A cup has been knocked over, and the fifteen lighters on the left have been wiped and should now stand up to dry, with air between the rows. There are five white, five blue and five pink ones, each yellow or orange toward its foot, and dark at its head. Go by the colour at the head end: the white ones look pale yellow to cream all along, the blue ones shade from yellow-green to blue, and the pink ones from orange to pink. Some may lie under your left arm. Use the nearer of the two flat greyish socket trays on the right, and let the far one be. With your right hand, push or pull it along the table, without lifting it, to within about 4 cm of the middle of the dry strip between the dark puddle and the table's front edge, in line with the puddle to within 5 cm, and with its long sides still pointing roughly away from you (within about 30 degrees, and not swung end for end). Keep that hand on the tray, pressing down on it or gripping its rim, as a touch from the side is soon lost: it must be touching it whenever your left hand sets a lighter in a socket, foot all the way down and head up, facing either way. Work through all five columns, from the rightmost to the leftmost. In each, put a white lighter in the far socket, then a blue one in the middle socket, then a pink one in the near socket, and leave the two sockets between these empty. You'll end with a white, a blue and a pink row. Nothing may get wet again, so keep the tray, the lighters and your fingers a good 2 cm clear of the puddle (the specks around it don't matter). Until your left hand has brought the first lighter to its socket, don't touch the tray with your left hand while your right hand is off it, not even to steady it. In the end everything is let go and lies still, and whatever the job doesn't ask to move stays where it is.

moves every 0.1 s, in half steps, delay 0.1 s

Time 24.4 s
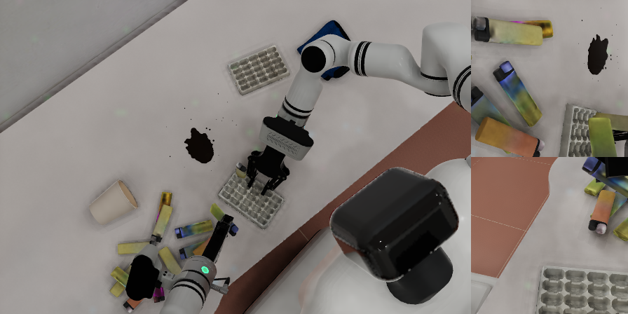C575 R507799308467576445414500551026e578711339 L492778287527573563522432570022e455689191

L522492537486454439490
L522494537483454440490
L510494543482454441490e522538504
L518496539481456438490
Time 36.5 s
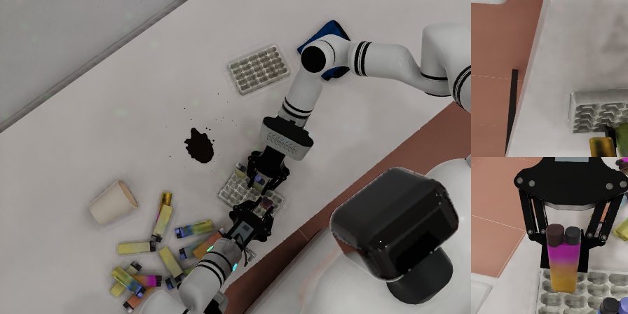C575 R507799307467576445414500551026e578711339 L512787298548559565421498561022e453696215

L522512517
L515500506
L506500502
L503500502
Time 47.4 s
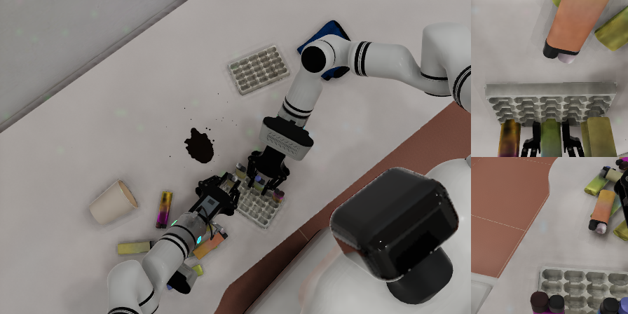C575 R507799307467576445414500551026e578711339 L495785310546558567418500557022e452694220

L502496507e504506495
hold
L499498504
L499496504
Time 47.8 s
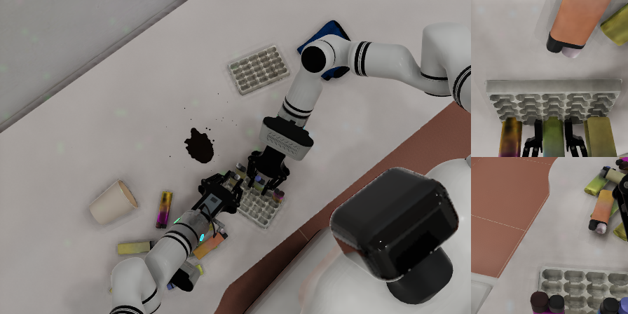C575 R507799307467576445414500551026e578711339 L495785310546558567418500557022e453695220

L499498504
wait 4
R502502501 L503502502500502500490
R503504502 L508504503501506498490
R503504502 L510506503
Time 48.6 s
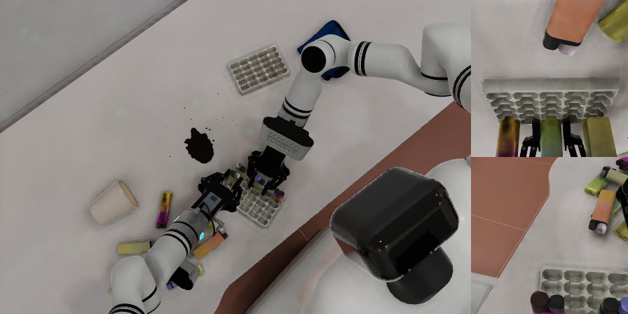C575 R507799307467576445414500551026e578711339 L495785311546558567418500557022e453695221

R502502501 L508508503
R502502501 L506508502
R503504502 L504506501
R503504502 L503506500e508514489
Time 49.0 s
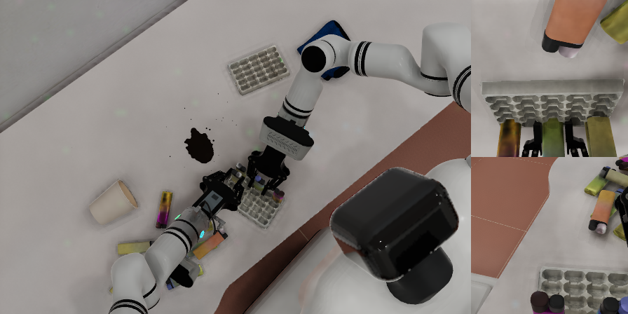C575 R507799307467576444414500551026e578711339 L496786312548557566419500559022e454697222

R502502501 L501506498e510516487
R502502501 L505512494
R503504502 L504510498
R503504502 L500510500
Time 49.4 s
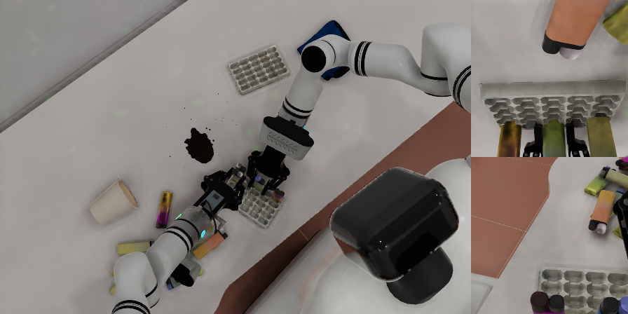C575 R507799307467576444414500551026e578711339 L497787312548557566419500559022e456699221

R502502501 L500510500
R503502502 L500510500
R503504502 L501508498
R502502501 L502502501
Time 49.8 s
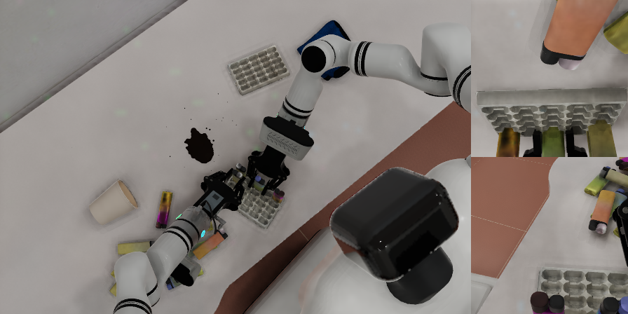C575 R507799307467576444414500551026e578711339 L497789313548557566419500559022e457700222

R500500500 L502500501
Le504506491
Le504506491
hold
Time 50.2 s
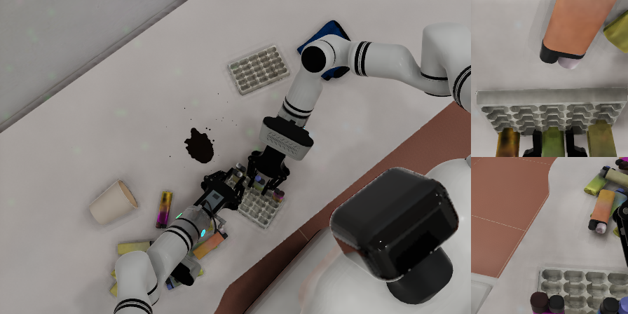C575 R507799308467576445414500551026e578711339 L497789313548558566419500559022e457701222

hold
hold
R502502501 L501500498500500500514
R502504501 L501500498500500500510
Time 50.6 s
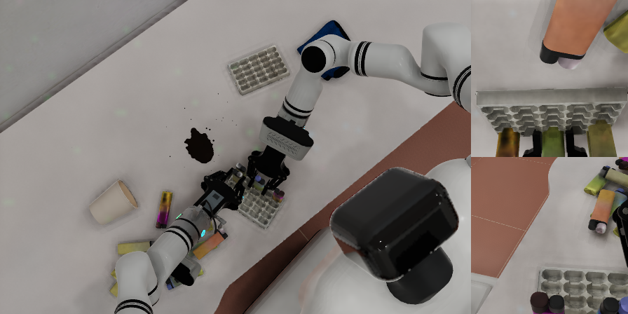C575 R507799308467576445414500551026e578711339 L497789313548557566419500559022e458701221

R502502501 L500500497500500500507
hold
R502502501 L486484482
L474468465
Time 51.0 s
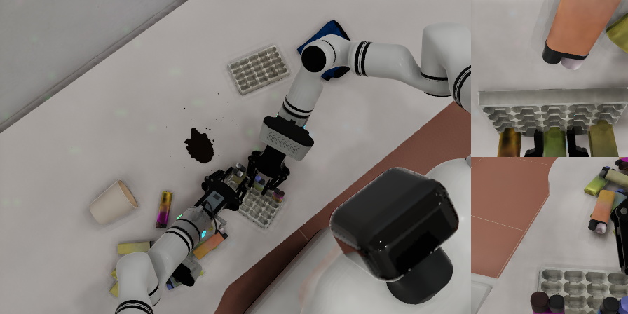C575 R507799308467576444414500551026e578711339 L497788312549557566420500559031e457700220

R502502501 L448468439502504517500
R502502501 L437470420507508530500
L430478413510514550500
R502502501 L430484413512520567500
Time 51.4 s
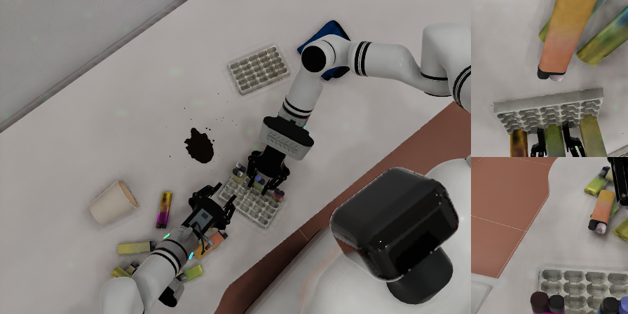C575 R507799308467576444414500551026e578711339 L489781300544561566425485564031e452692208

L432488417510524573500
R500500500 L434494418505524574500
L437496418499528572506
L435496416494530571506
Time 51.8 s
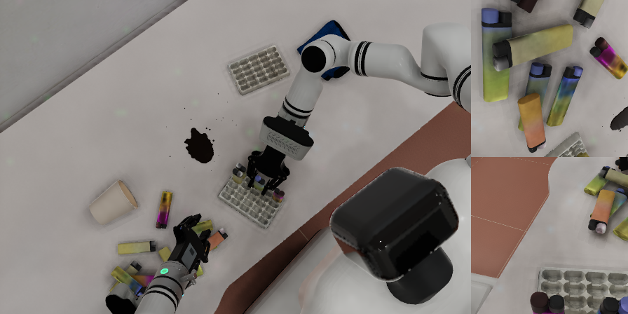C575 R507799308467576445414500551026e578711339 L478779283521574564457448574032e449679195

L432494421487534570500
L434494425481536566500
L432496431474538558500
L444506421464536551500
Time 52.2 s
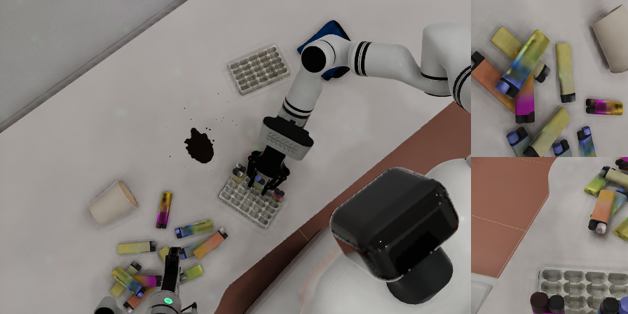C575 R507799308467576445414500551026e578711339 L465779267498585553509447585036e446667195

L453508432460538543500
L462510441458538533500
L468510456462534524500
L478512466467530518500
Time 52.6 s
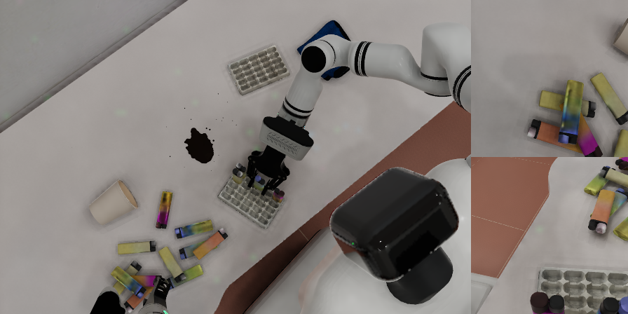C575 R507799308467576445414500551026e578711339 L456781252483594529547482586036e445664200

L485516476476522509500
L490520483482516504500
L494514491490508503500
L500504497
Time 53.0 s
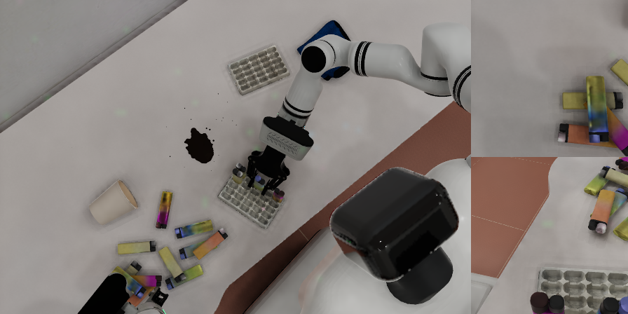C575 R507799308467576445414500551026e578711339 L453784248480596517561499579036e443665206

hold
hold
hold
L489508512507500508500
L478514526512500517500
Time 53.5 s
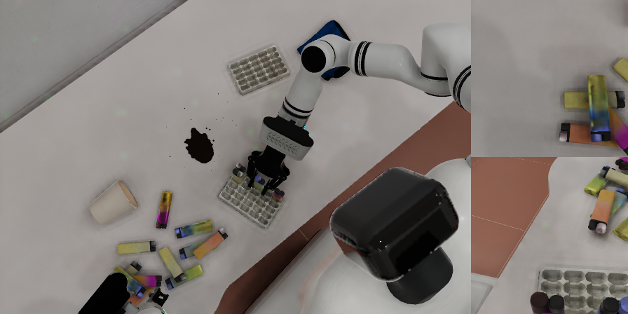C575 R507799308467576445414500551026e578711339 L452784248478596517561500579036e444668205

L480522527519500524500
L482526527524500531500e558618419
L490532517521498526500e570612420
L497542500514494515500
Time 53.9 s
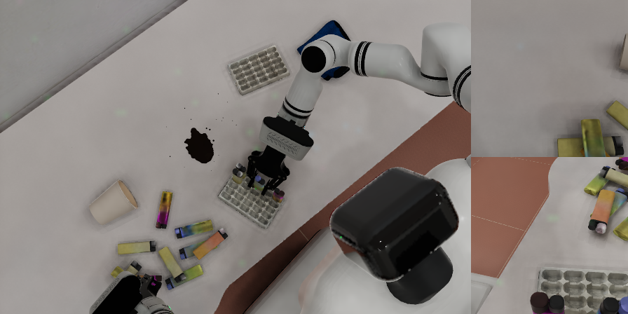C575 R507799308467576445414500551026e578711339 L445787255460586531562501578036e450683197

L496534509507498508500
L498530513e532534481
L497522510e532528477
L505522496
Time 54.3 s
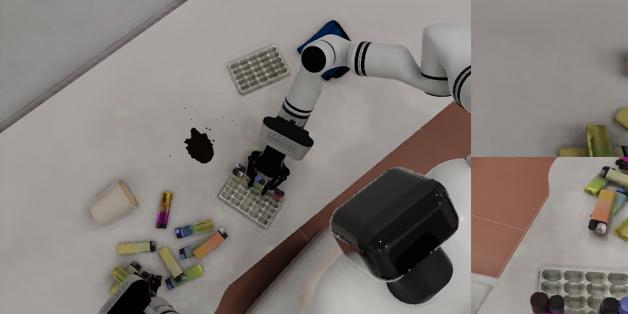C575 R507799308467576445414500551026e578711339 L443793257454582535562501579036e458694191

L504512498501498498464
L500504500501500498464
L501502498500500500478e514508485
L500502497500500500480e515508486
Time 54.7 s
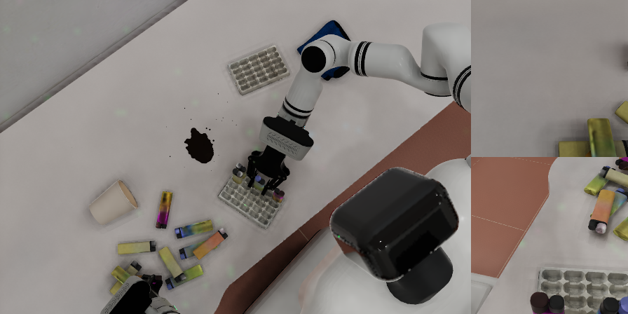C575 R507799308467576445414500551026e578711339 L443795257455582535561500579022e460695190

L505506496500498497480
L501502498498500499480
hold
hold
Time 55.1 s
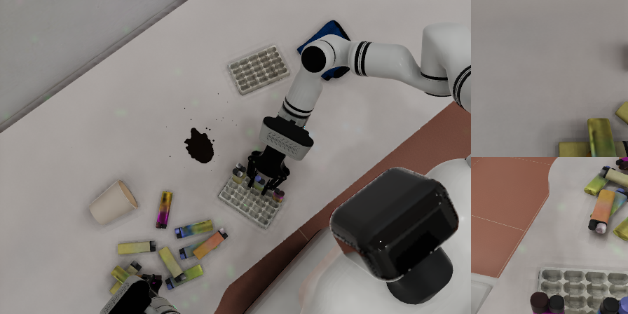C575 R507799308467576445414500551026e578711339 L444795257455582535561500579022e461696189

hold
hold
hold
hold
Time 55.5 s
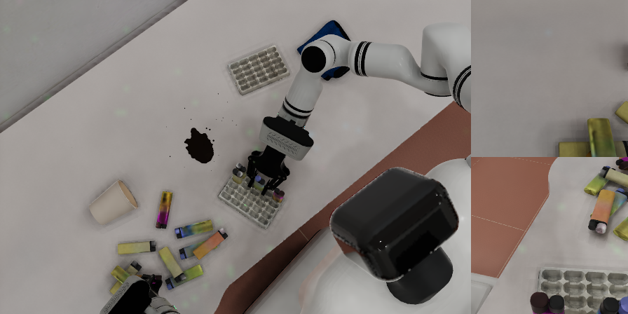C575 R507799308467576445414500551026e578711339 L444795257455582535561500579022e461696188

L506480502
L511460506
L527442528512492491490e505494484
L544436545522484481490e513498480
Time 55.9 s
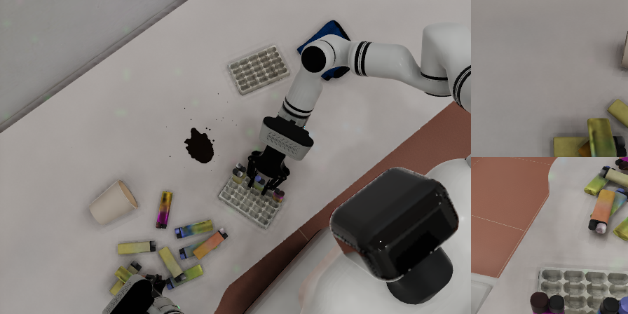C575 R507799308467576445414500551026e578711339 L447790258457583535560498580022e461695187

L562452547532472461490
L563464550540462447490
L564472548536460442490
L567478548532460437490
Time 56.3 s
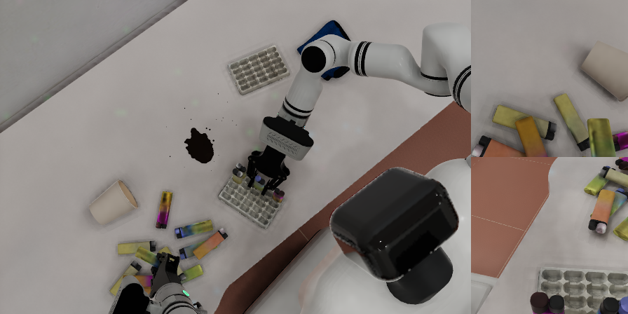C575 R507799308467576445414500551026e578711339 L460781269474584547533462586022e464693182

L569480554529460434490
L568486553523460432490e511510496
L571490558517462430490
L576494559515462426490
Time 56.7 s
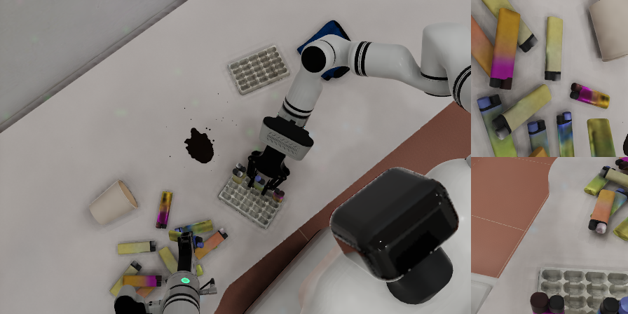C575 R507799308467576445414500551026e578711339 L475778279500581559481442579022e465693181

L571494566512464427490
L568498563506466425490
L560498563501470428490
L549500562499474434490
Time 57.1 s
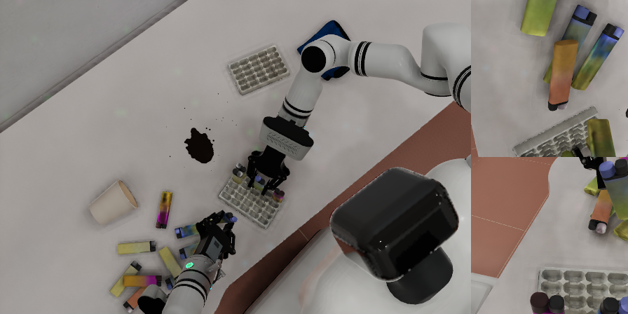C575 R507799308467576445414500551026e578711339 L493779290527570566432465565022e459693190

L535504564497480448490
L521500578501486458490e491510603
L547510560503498472490
L554528535501504486490e524546541
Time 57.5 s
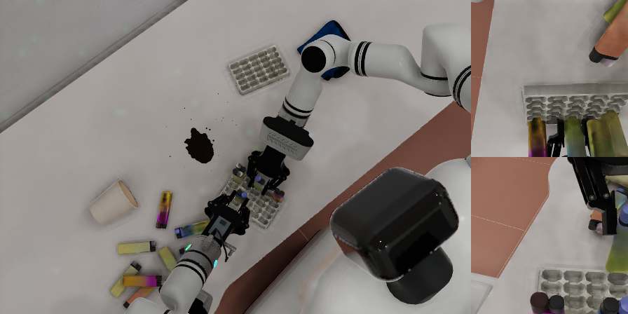C575 R507799308467576445414500551026e578711339 L499782300540560569415497552021e449689213

L532512524504504495490
L514500511
L505498504
L503498502
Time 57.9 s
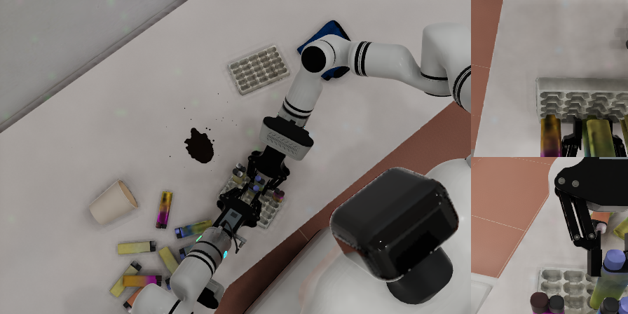C575 R507799308467576445414500551026e578711339 L504785304543558569415500553021e452694217

hold
hold
hold
hold
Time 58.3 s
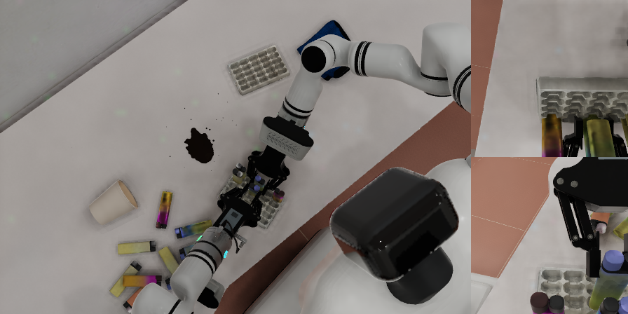C575 R507799308467576445414500551026e578711339 L505784304544557569415500553021e452695217

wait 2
R502502501 L502506501502498501490
R502504501 L503512502506496502490
R502504501 L506516499
R502504501 L504512501
R502504501 L503506502
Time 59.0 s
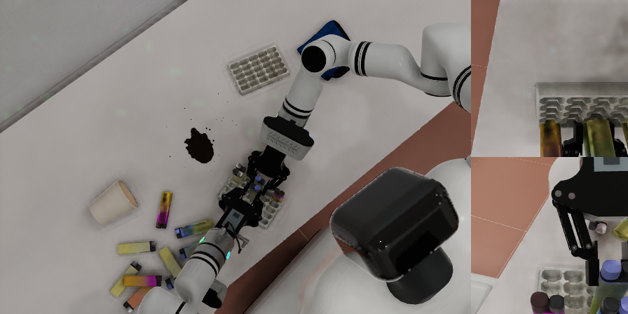C575 R507799308467576444414500551026e578711339 L505786305542556571415498552021e455698215

R502504501 L503506500e509510492
R502504501 L503506500e510512487
R502502501 L501510496
R502502501 L500510497
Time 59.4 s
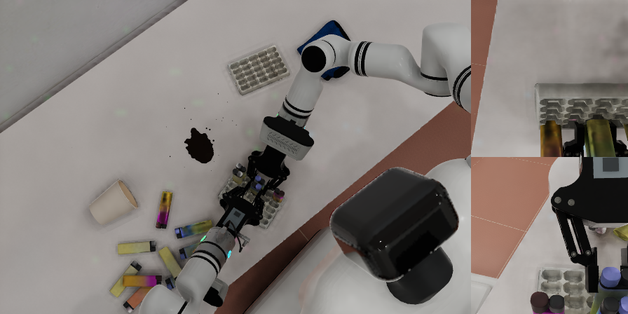C575 R507799308467576444414500551026e578711339 L506787305542556572415498552021e456699215

R502504501 L498508499
R502504501 L498512499
R502504501 L498514499
R503504502 L497512500
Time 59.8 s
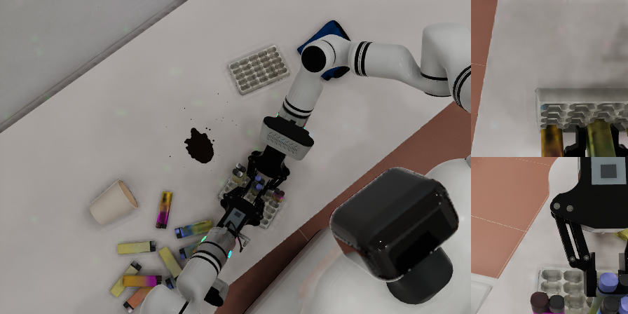C575 R507799307467576444414500551026e578711339 L506789305542556572415498552021e457700215

R503504502 L497510500e510512493
R502502501 L499506502e510510487
R500500500 L498504499
L497504498
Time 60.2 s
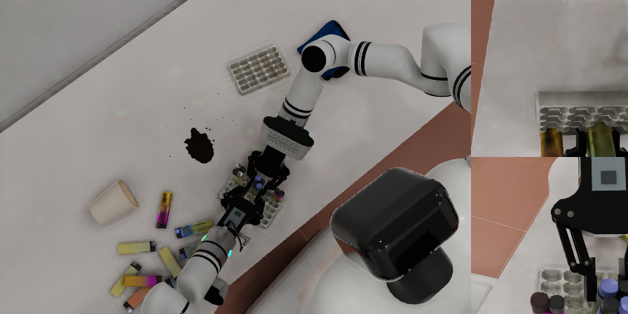C575 R507799308467576445414500551026e578711339 L506789306543555572415498552021e458702214

L497504498
L497504498
L497502498
L497502498
L497502498
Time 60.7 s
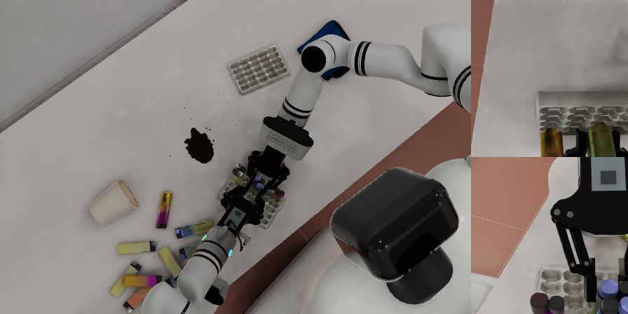C575 R507799308467576445414500551026e578711339 L506789306542555572415498552021e458702214

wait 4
R502502501 L498502499498500499514
R502504501 L498502499500500500510
R502504501 L498500499499500502507
R502502501 L508492503
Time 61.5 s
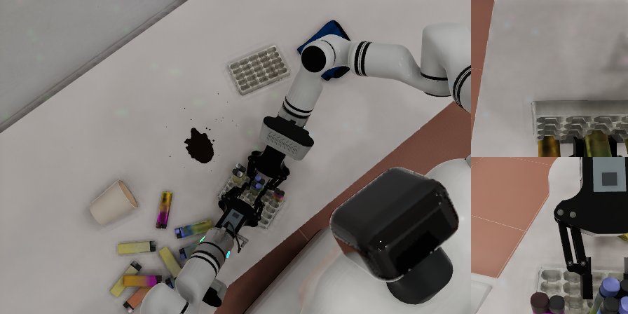C575 R507799308467576444414500551026e578711339 L505791305541557571414498552030e457701214

R502502501 L491476488
R502504501 L474462471
R502504501 L445464456506514519500
R502502501 L429470452510526540500
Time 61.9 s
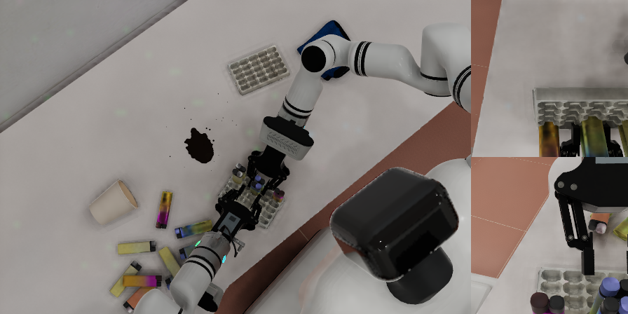C575 R507799308467576444414500551026e578711339 L502785301542557571416496554031e454697211

R502502501 L428478463511536556500e472442471
R502504501 L440488470512542561500e476450482
R502502501 L444492475514550565500
R502500501 L447494478510550563500
